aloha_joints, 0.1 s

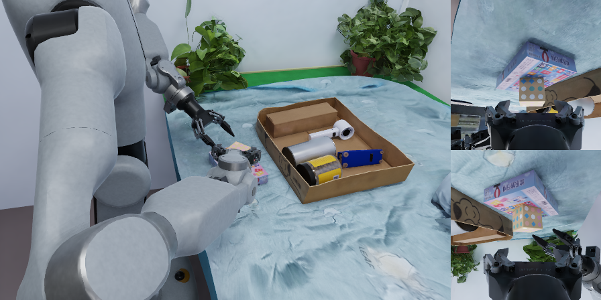R joints -61 21 -20 119 -140 -3 22, 318 -42 142, 30 89 -35, -94 34 4, 85. L joints 29 -17 72 -128 135 4 23, 311 54 95, 55 -66 -51, 77 63 1, 86. Camera 89 -745 679, 22 77 -60, 97 -26 1
[0.511, -0.294, 1.258, -2.242, 2.347, 0.075, 0.410, 0.84, -1.067, 0.364, -0.350, 2.080, -2.436, -0.059, 0.376, 0.83]

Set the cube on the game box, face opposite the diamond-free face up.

[0.523, -0.284, 1.266, -2.233, 2.366, 0.108, 0.405, 0.84, -1.041, 0.385, -0.348, 2.047, -2.446, -0.077, 0.428, 0.84]
